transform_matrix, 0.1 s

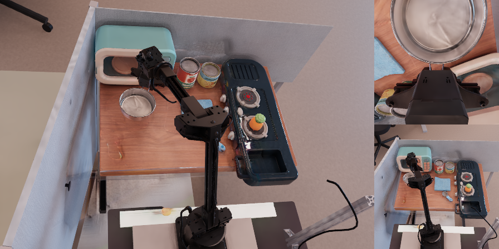R 408 101 102, 18 -9 -98, 44 90 0, 20. Camera -197 246 890, 50 -25 -83, -14 -97 21
matrix: -0.878 0.444 0.181 0.408 0.434 0.896 -0.092 0.101 -0.203 -0.002 -0.979 0.102; gripper: 0.020

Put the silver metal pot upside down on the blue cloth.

matrix: -0.667 0.733 0.132 0.394 0.716 0.680 -0.158 0.072 -0.206 -0.011 -0.979 0.104; gripper: 0.000
